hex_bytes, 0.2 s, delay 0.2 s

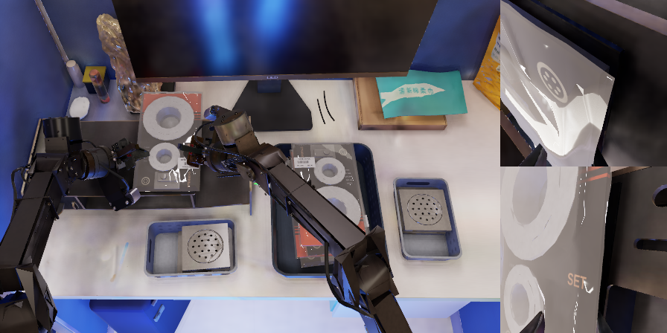R -124 869 544, -66 62 43, 73 67 16, 34. L -236 866 542, 61 61 52, -73 68 6, 30. Camera 1005, 0 86 51, 100 0 0

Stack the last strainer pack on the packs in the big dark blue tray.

81E7AE796800800800B0C7EC77B7C7800800800BCA
